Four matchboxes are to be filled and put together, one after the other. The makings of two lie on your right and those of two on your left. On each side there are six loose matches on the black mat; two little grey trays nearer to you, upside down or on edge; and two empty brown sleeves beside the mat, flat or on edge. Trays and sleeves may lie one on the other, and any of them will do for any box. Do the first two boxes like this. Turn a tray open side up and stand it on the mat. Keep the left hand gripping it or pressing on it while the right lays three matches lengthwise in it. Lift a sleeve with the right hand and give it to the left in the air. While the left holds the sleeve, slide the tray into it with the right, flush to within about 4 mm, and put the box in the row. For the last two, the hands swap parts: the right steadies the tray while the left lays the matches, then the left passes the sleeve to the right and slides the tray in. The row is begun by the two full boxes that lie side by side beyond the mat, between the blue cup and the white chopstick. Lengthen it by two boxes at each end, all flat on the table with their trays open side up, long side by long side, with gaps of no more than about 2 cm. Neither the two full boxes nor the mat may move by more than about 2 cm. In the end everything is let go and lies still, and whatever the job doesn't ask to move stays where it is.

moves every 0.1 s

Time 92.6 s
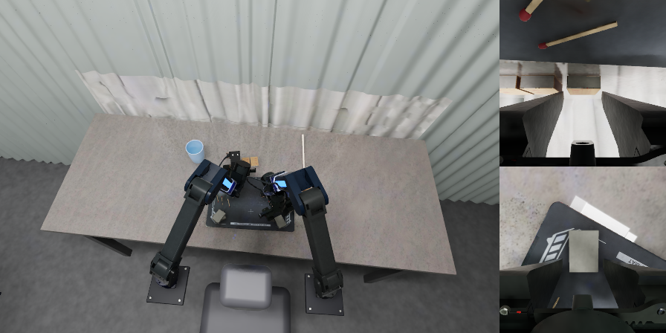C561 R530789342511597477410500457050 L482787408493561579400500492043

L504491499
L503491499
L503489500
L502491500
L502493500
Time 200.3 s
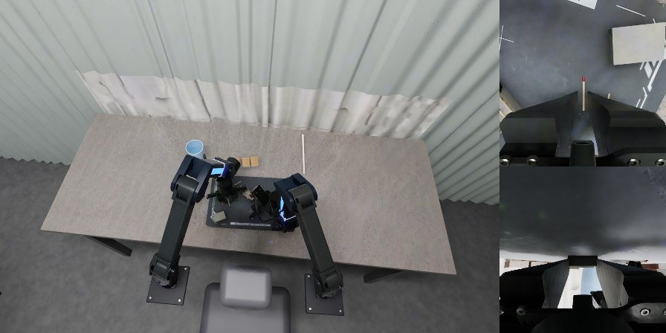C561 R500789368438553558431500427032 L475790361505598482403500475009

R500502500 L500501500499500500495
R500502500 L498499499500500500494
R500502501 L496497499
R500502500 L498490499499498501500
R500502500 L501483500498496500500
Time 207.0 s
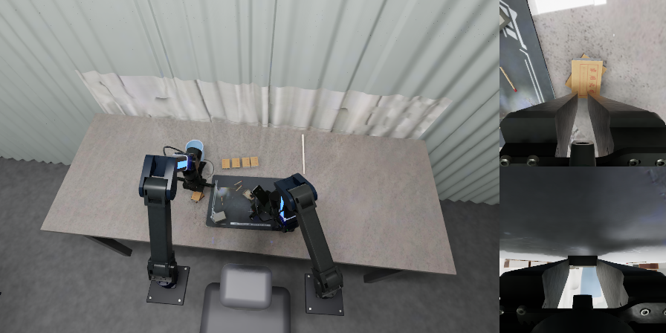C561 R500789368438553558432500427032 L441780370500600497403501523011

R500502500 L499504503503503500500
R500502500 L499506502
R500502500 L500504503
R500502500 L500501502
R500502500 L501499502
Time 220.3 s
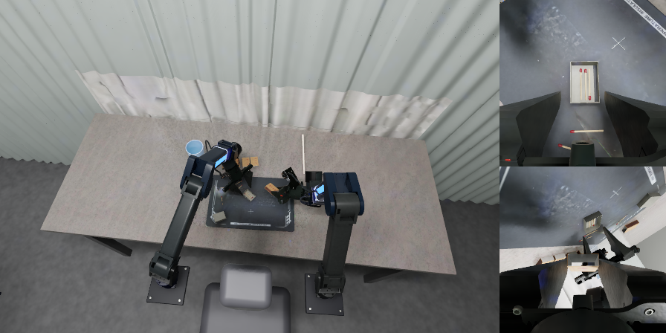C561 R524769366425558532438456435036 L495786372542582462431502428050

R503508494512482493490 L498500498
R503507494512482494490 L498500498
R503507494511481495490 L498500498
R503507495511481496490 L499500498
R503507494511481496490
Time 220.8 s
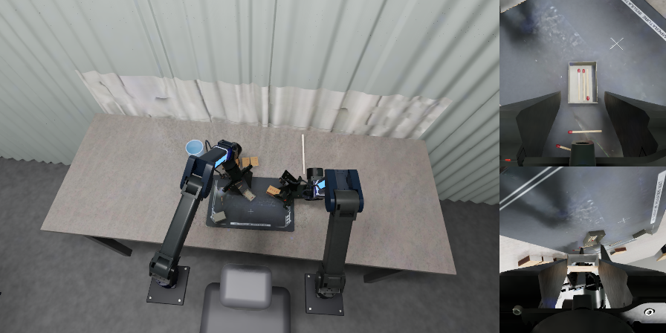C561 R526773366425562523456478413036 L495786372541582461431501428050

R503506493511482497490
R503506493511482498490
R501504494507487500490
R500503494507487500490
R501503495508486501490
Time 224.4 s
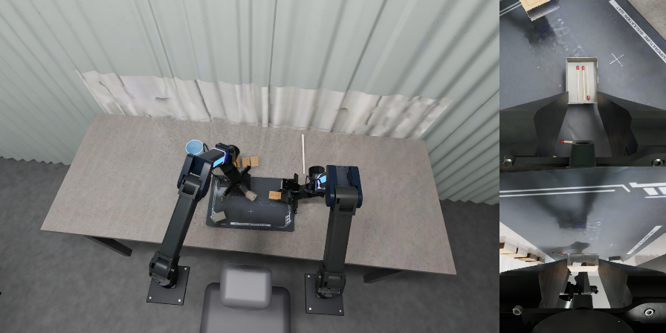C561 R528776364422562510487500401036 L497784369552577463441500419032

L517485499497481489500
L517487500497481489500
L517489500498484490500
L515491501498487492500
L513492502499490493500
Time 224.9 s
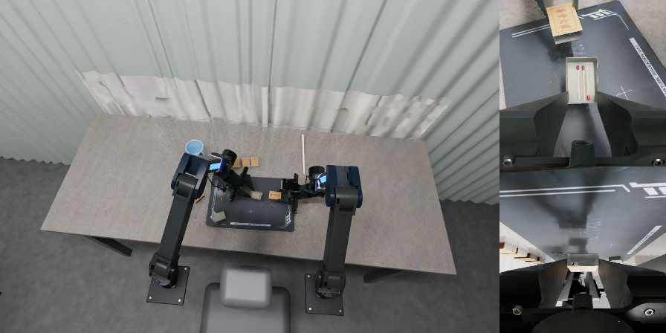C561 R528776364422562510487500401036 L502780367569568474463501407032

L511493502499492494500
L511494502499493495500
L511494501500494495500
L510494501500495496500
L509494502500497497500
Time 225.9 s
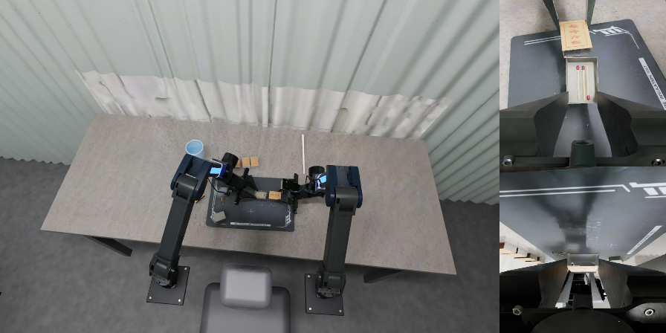C561 R528776364422562510487500401036 L507779366575564480474500403032

L502497501
L502497501
L501498500
hold
hold
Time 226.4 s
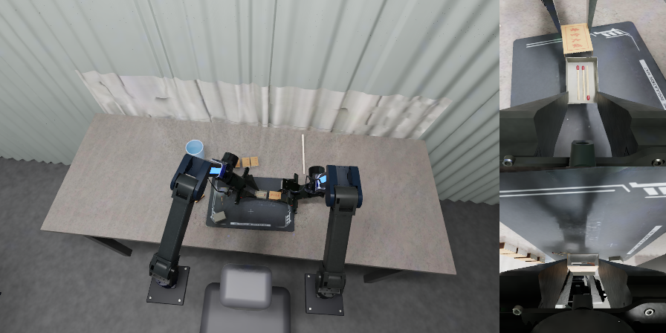C561 R528776364422562510487500401036 L507778366575563481474501403032

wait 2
L504501500499502499490
L508501501499504498490
L508502499499503499490
L505503496
L504505499
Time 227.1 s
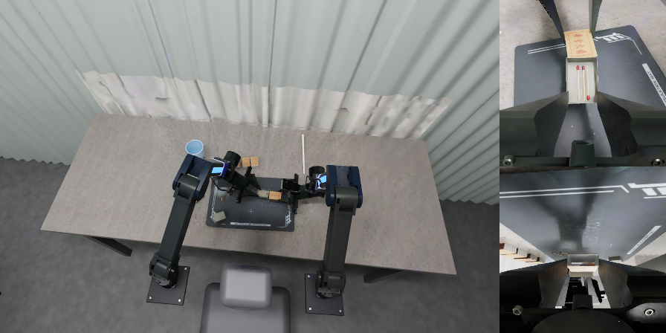C561 R528777364422562510487500401036 L510778367576562479472502404032

L503507501
L503509502
R498499500 L502508503
R498498500 L502504500501498505490
R498498500 L502500497502496510490
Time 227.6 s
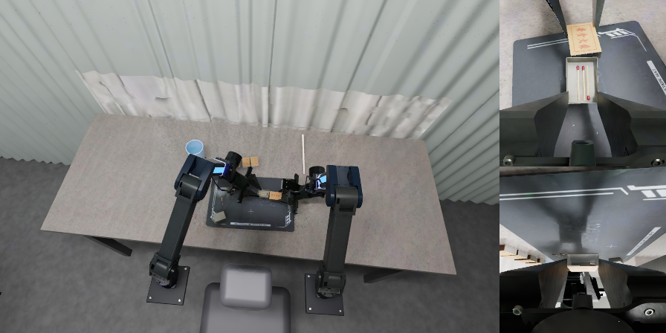C561 R528777363422562510487500401036 L510780368574565480473501404032

R498499500 L503497497502495512490
L505496497502495511490
L507497497502495508490
L509497496501496506490
R499499500 L511497496501497505490
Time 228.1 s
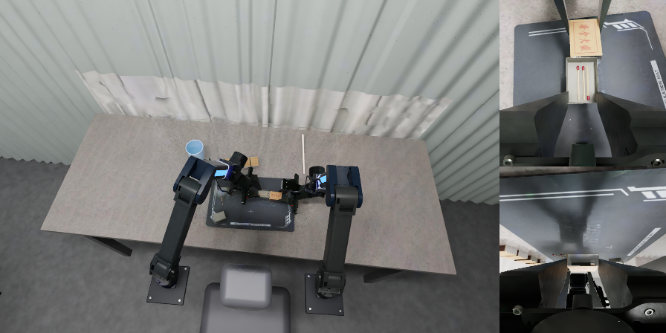C561 R529777364423563510487500401036 L510779367563577488482500402032

R498498500 L512496495501498505490
R498498500 L514495494501499504490
R497498500 L515495493500500502490
R497497500 L516495493500500501490
R497497500 L519495493
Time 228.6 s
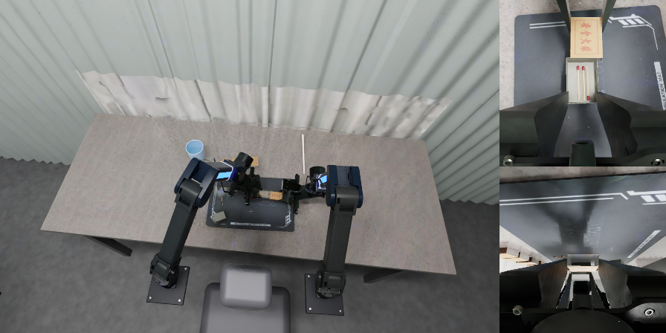C561 R529778364424564510486500401036 L511778367555583493487500401032

R496496500 L521495493499502496490
R496495500 L521494493499503495490
R495495500 L520494493499503494490
R495495499 L520494493499504493490
R495495499500499503490 L520494493499504493490
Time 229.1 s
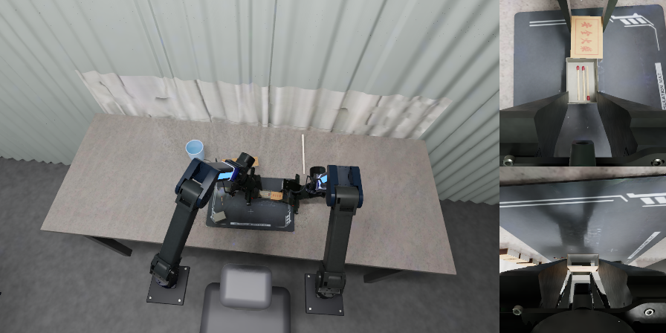C561 R530778364424564510486500401036 L511779367553584493488500401032

R495495499 L520494493500504493490
R495495499500499503490 L520494493500504493490
R495495500500499503490 L520494493500504493490
R495495500500499503490 L520493494500504493490
R494495500501500503490 L520493494500504493490
R494495499501500503490 L520494493499504493490
R494495499500499503490 L519493493499504493490
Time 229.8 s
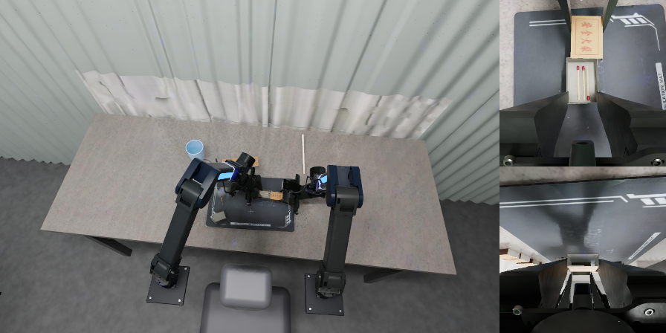C561 R530778364424564511486501401036 L511779367553585494488500401032

R494495500500499503490 L520493493499504493490
R494495499500499503490 L520493493499504493490
R494495499500499503490 L519493493499504493490
R494495499500499503490 L500500500500500500490
R494495499500499503490
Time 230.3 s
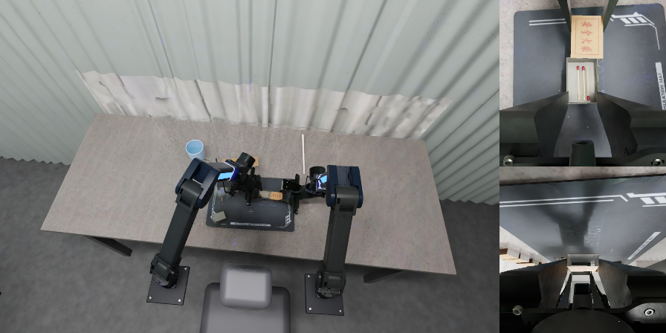C561 R529778364424564510487501401036 L511779367552585494489499401032

R495495500500499503490
R499496500 L506499500
R500497500 L507498499
R500498500 L507498499
L506499499
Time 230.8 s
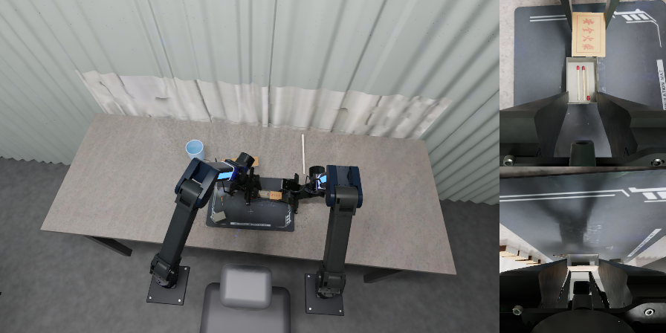C561 R529777364423563510487500401036 L510779367552585494489500401032

R499498500 L505499499
R498499500 L505499499
R498499500 L501499499
R498499500 L498499499
R498499500 L492499500
R498499500 L488499500499501498490
L487500501
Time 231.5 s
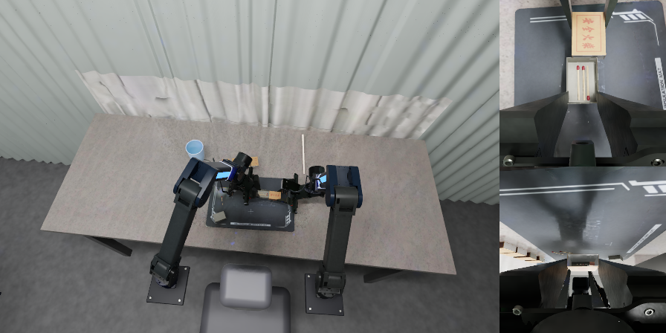C561 R527776364421561510488500401036 L509778367554584493488500401031

R503502500 L488501501499503496490
R504504500 L487501501499504493490
R505505501500501497490 L490502500498506489490
R506507500500501495490 L493502498498508487490
R507508501500502495490 L496501497497509485490
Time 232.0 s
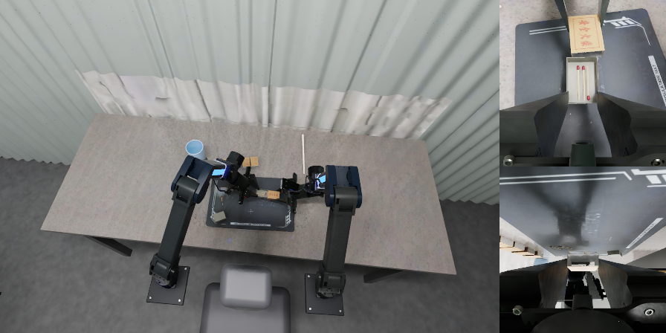C561 R526775363419559509489500401036 L508778367565575487480501402031

R507508501500502495490 L498499497497509485490
R507507501500501495490 L500498496497507487490
R505505500499501496490 L501497495497506490490
R504505500499501497490 L502496495497503493490
R503503501 L502494496497502495490
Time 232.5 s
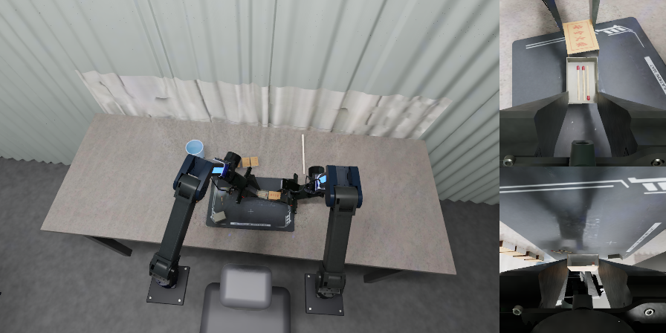C561 R527776363421561510488500401036 L509780367574564480471504404031

R502503501 L501494496497501496490
R502502501 L500494496497501496490
L496499497
R498499499 L496498498
R498499499 L496499498
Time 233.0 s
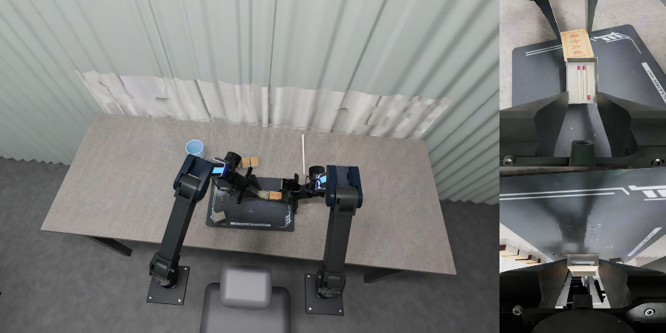C561 R528777364423563510487500401036 L510778367576561478470503405031

R498499499 L497499498
R498499499 L497500499
L498500499
L498501500
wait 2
L498501501
L497501501
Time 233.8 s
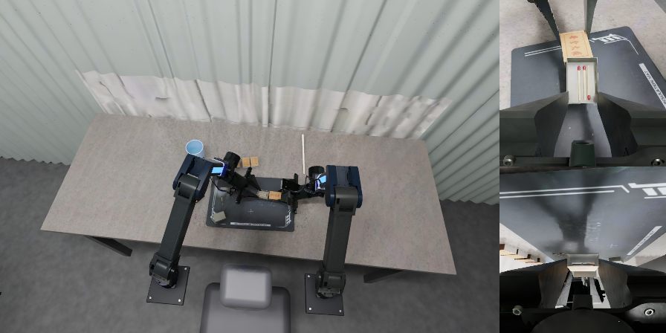C561 R528777364422562510487500401036 L509778366577560477470503405031

L495503501500499502490
L494504502
L494505502500499503490
L494505503500498503490
L495506503500498504490
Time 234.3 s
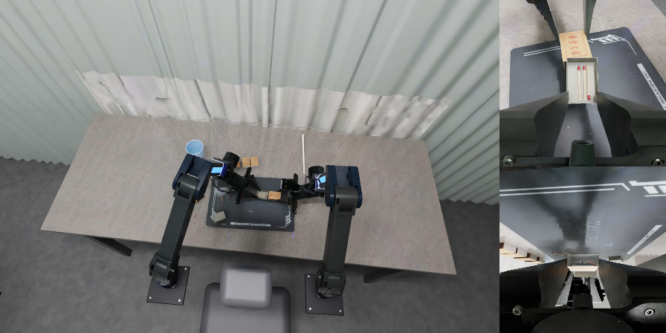C561 R527776364422562510487500401036 L509778366577559476470502405031

L495505503500498503490
L495505503500499503490
L495505503500499504490
L495506503500499504490
L495506502500499503490
L497504501
L498502501
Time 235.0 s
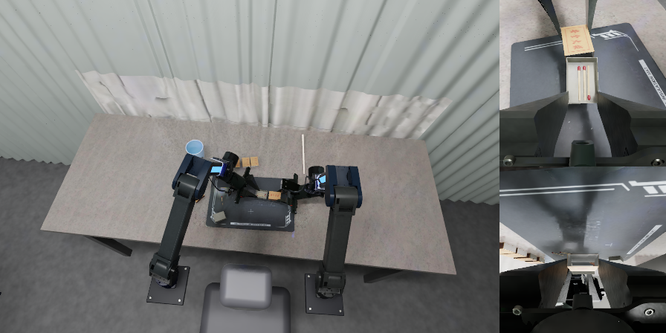C561 R527776364422562510487500401036 L508779367576561477471501404031

hold
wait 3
L503500499
L506500498
L508500498
L508500498
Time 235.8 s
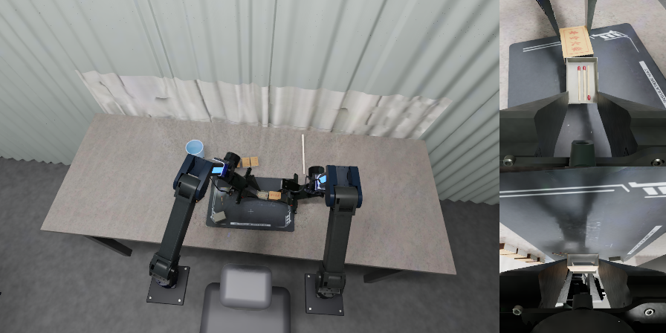C561 R528777364422562510487500401036 L509779366576561477470501405031

L505500500
L502501500
L502502502
L502503503
L502504504
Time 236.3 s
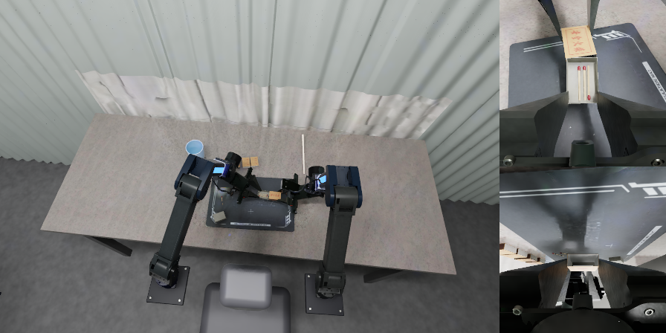C561 R528777364422562510487500401036 L510780367576561477470501404031

L501504504
L501503502
R499498499 L500502501
R498498499 L499502501
R498498499 L499502501
R499498500
R498498499
R498498500
R498498500
R499498500
R499498500
R499498500
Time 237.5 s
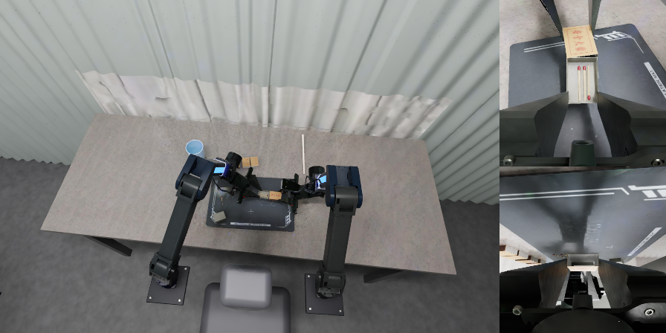C561 R528777364423563510487500401036 L510781367576560476470500405031

R499498500
R499499500
R498499500 L500500501501498503490
R498499500 L500500501502497505490
L500500500502496507490
L501499500502495508490
L501498499502495510490
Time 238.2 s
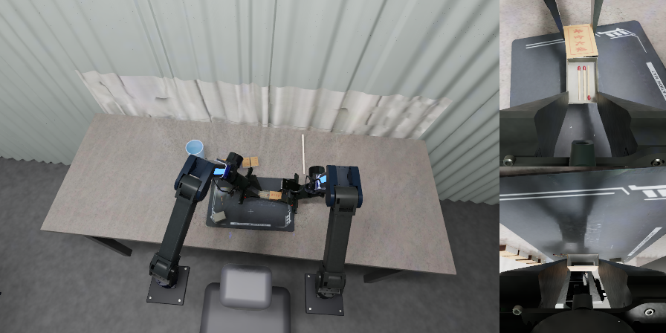C561 R528777364423563510487500401036 L511780367574565481474501403031

L502497498502494511490
L504498498501494510490
L506498498501495508490
R498499499 L508497497501496507490
R499498499 L508496496501496507490
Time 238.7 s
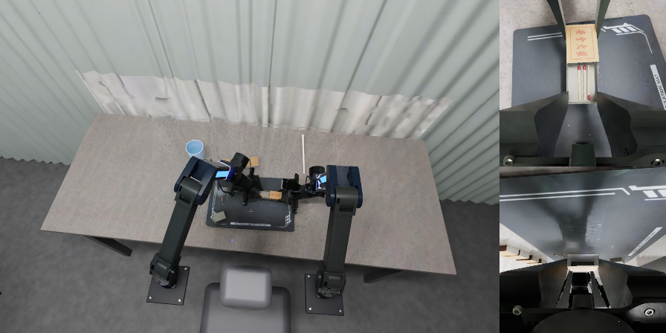C561 R528777364423562511486500401036 L512779366564576488482501402031

R499499500 L509496495500497506490
L508497495500497505490
L508497495500498504490
L509497496
L509498496
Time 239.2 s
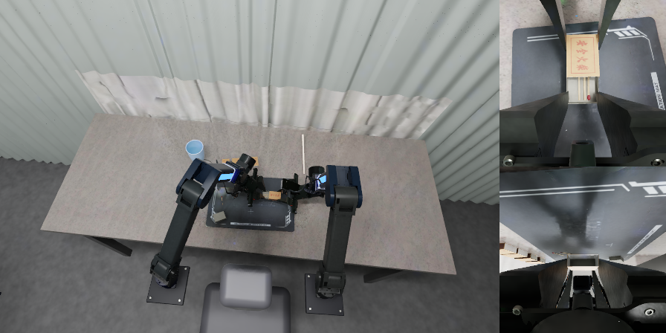C561 R528776364422562510487500401036 L515778365559580492485501401031

L508499497
R502501500 L505499497
R502501500 L503499498
R502501500 L503499498
R502502500 L503499498
R502501500 L503499498
R502501500 L502499498
R502501500 L502499498
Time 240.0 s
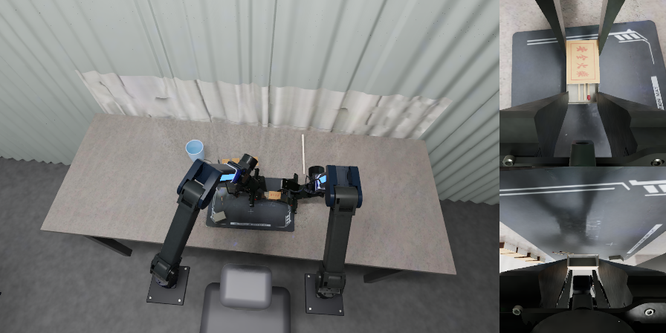C561 R528776364422561510487500401036 L516778365559581492485501401031

R502502500 L501500498
R502502500 L501500498
R502501501
R501501501
R501502501
R501501501
R501501501 L498500499499500500514
L496500500500500500510
R501502501 L489500500500499501506
R502502501 L482499502502497502500
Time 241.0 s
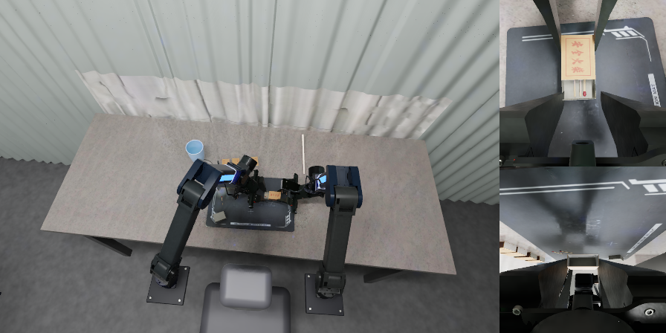C561 R527776364422561510487500401036 L514779363558581491486499401041

R501502500 L484497505503498504500
R502502500 L489496507503499507500
R502502500 L495496509502500509500
R501502500 L498496511501501509500
L501498509501501509500
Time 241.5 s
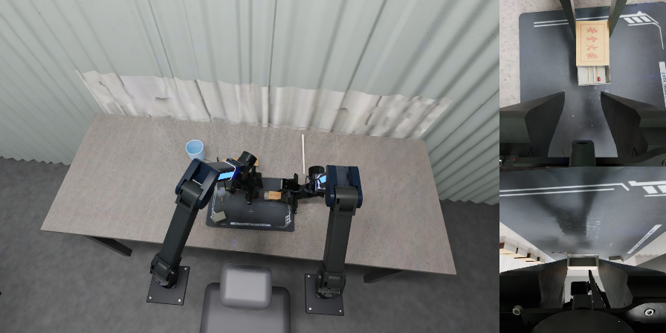C561 R528776364422562510487500401036 L512777368549587496488503401041

L501501505500500510500
L505500501500500509500
L508499499500500508500
L508499498499499506500
L507500498499499503500
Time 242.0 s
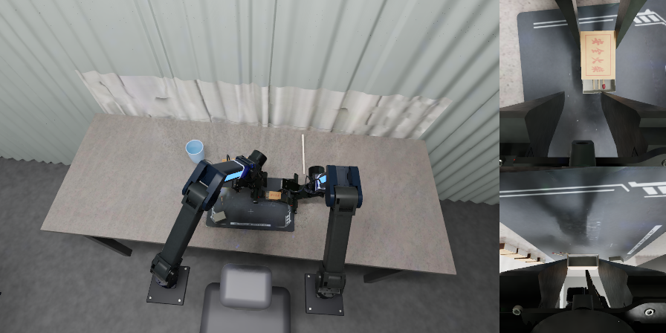C561 R528776364422562510487500401036 L516778369540592497487503401041

L505500499
L505499500
L506498500
L504498500
L502499500
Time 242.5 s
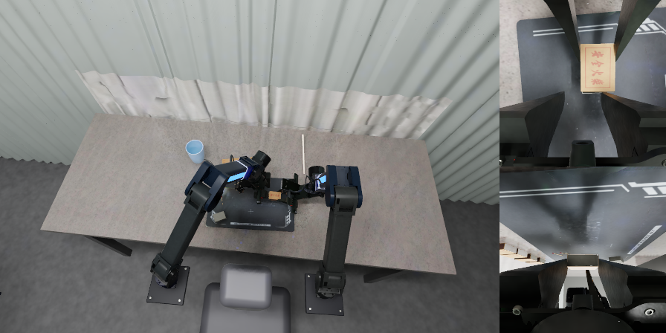C561 R528776364422562510487500401036 L519778368539592497487502401041

L502499500
hold
hold
hold
hold
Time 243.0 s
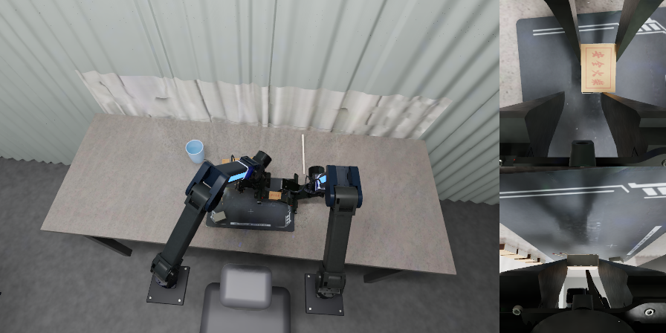C561 R528777364422562510487500401036 L519778368538592497487502401041

L500498500500500500510
L500497500500500500510
R500499501 L495491499500500500506
R499500502 L491484499500499500500
R498500507501505501490 L479481495500496501500
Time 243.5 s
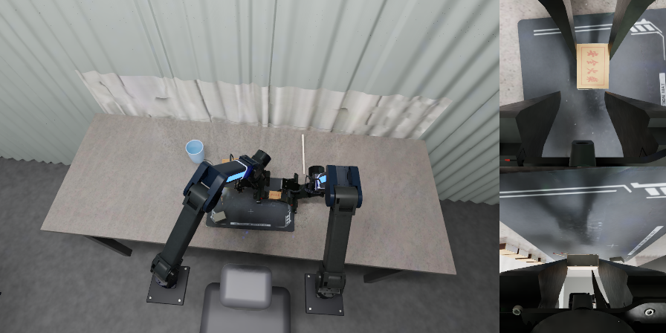C561 R528777364422562511486500401036 L517774367538592497488502401050

R497500511500508501490 L470483491500494502500
R497499510500508501490 L474489493500494502500
R497498513500509500490 L473495493500493502500
R497500515500512500490 L469498488500492502500
R497500519501514500490 L464499486500491502500
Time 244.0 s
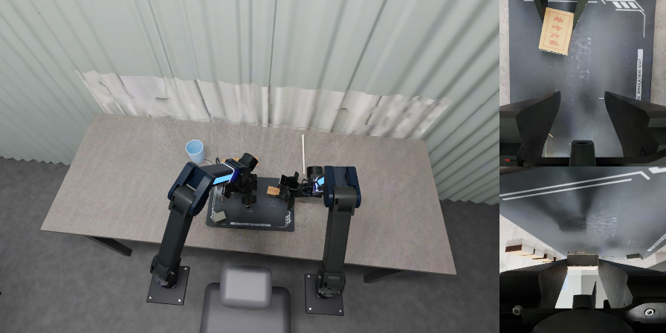C561 R526777369423561520474500403036 L505771362536593498497499400050

R498500514500510500490 L476498495502494502500
R498499515500510500490 L477500495502494502500
R498500516500512500490 L472503489501493502500
R497501519501514500490 L464505485500491502500
R499501514500511499490 L475502493501493502500
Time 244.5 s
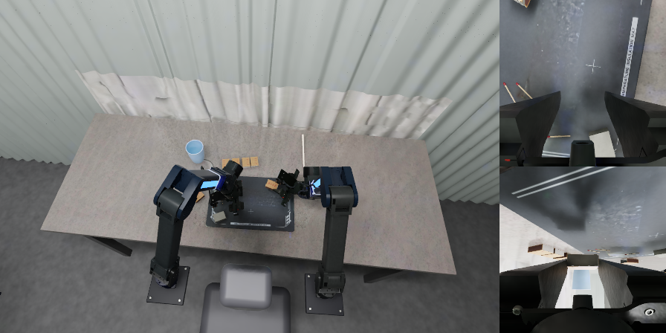C561 R525777376428560535457500410036 L489773355532595501510498400050

R499501514500511499490 L478502494502493502500
R498501516500513500490 L473505490501493502500
R497501520501514500490 L465508485500491503500
R499501515501510500490 L476504492501494502500
R500501515501511500490 L478505493502494501500
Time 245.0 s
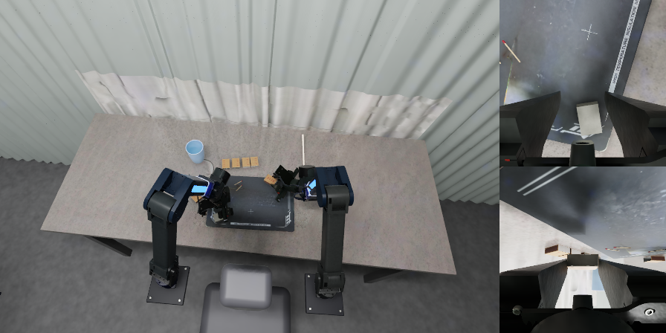C561 R523777382434560546443500418036 L478775350529596505520499402050

R499500518501513500490 L473509491502493501500
R497500521501515500490 L466513486500491503500
R499500515501511500490 L478507493501494502500
R499500519501514500490 L482511495502494502500
R498500525501518500490 L478518493501493502500
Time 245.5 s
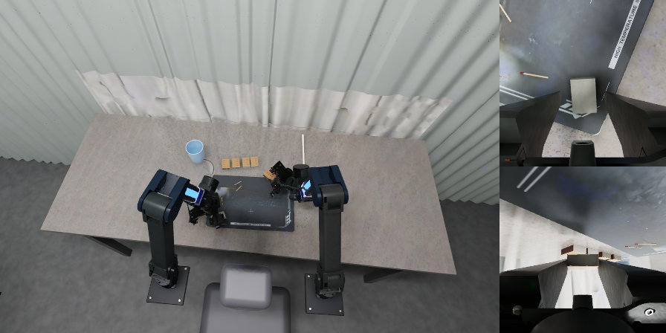C561 R522778388442560555431499428036 L468780346527596508529500404050

R498499520502514500490 L481515493500494502500
R499499522502516501490 L490509498501497501500
R499501526502519501490 L496507502
R496501530502522501490 L496505500
R496502530502523501490 L497501499
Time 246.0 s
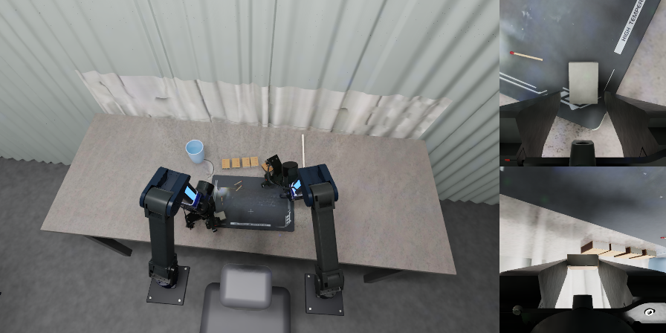C561 R519780399460559570413499450036 L463786344525597509534500406050

R497503529501524501490 L498499499
R498504528501524501490 L498499499
R499507525501523501490 L498499500
R500509520501521501490 L498499500
R501507512501515500490
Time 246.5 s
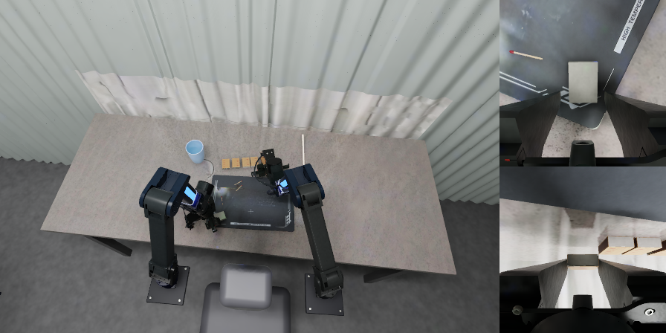C561 R516783409480558579403498477036 L463786344525597509534500406050

R502507508501511500490
R502507507501509500490
R502507506501508500490
R501506504502506500490
R501505503502504499490
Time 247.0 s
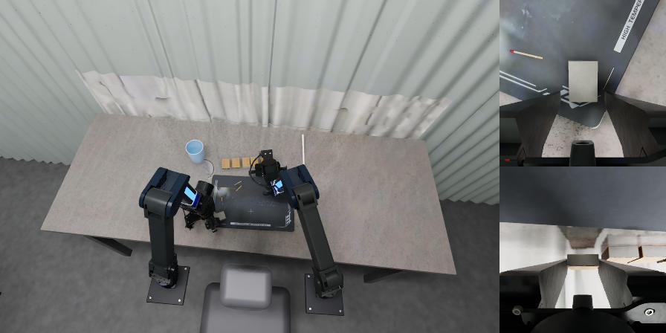C561 R516787411488559580401498487036 L463786343525597509534500406050

R501505503502503499490
R502502504502503500490
R502501504502503500490
R502502503502503500490
R503501502502503499490
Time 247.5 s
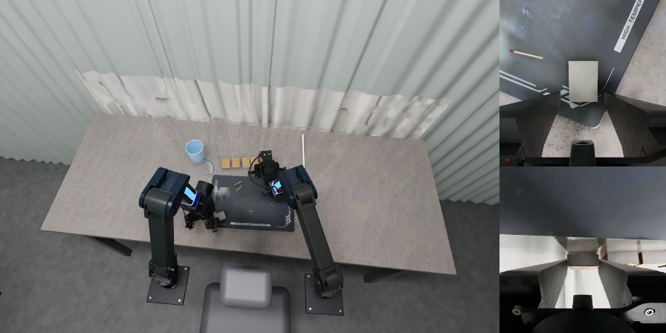C561 R515789412489558581401498488036 L463786343524597509534500406050

R503501501
R503501500
R503501501
R503501501
R503501500
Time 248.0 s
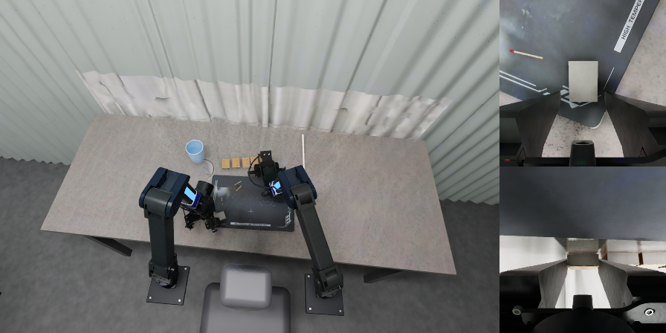C561 R515789412490557581401498489036 L463786343524597509534500406050

R503501500
R503501500
R502501500
hold
hold
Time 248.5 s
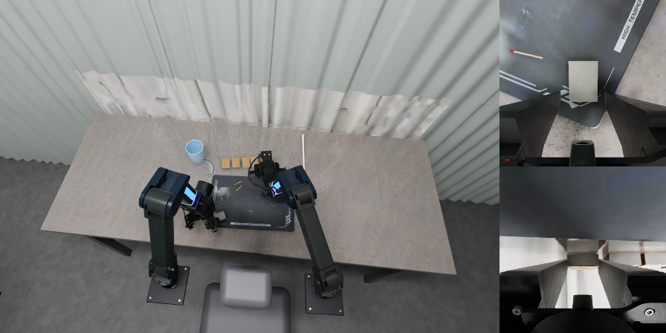C561 R515789412491557582401499490036 L463786343524597509534500406050

hold
R501500500499500500514 L500504500
R501500500499500500507 L500508500
L500511499
R500497501 L500511500
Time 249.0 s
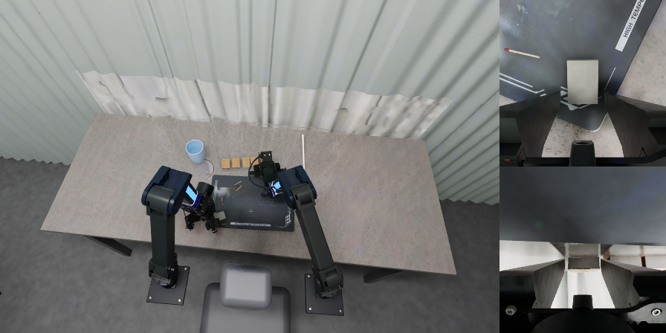C561 R516790412492558581400499490044 L463788343524597509534500406050

R499495501 L500507500
R498493501 L500503500
R497488500
R497486499
R497489499
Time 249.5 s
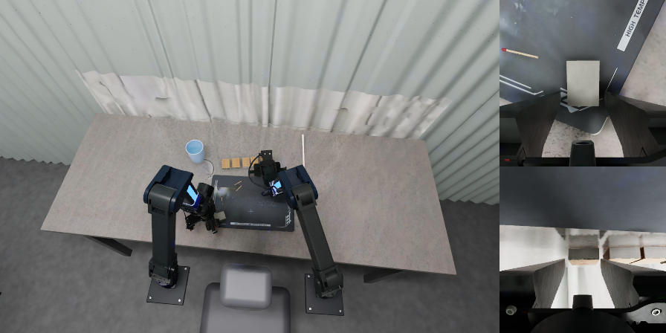C561 R516787412492558581400499490043 L463789343524597509534500406050

R496491499
R497491498
R496489499
R496491500
R497493499
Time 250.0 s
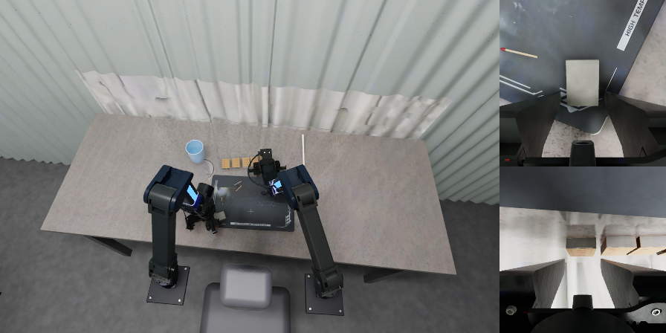C561 R515784411492558581400499490043 L463790343524597509534500406050

R497494498
R497494500
R497496500
R498497500
R498497501
R498497500
R498497500
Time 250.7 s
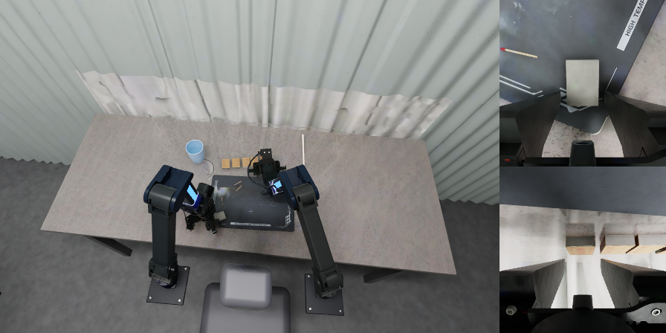C561 R515784411492558581400499490043 L463790343524597509534500406050

R498497500
R499498500
hold
hold
hold
R499498498499500502514 L500500500500500500493
